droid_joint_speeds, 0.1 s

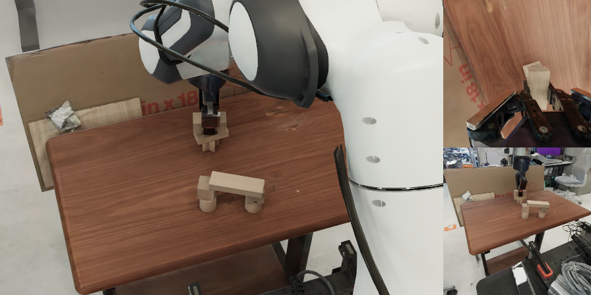R joints 3 38 1 -103 -1 141 -72, 651 44 58, 0 0 -100, -98 22 0, 30. Camera -173 254 944, 64 -18 -75, -26 -96 1

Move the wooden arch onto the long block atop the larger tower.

[0.02, -0.01, -0.01, -0.01, -0.01, 0.00, 0.02, 1.00]
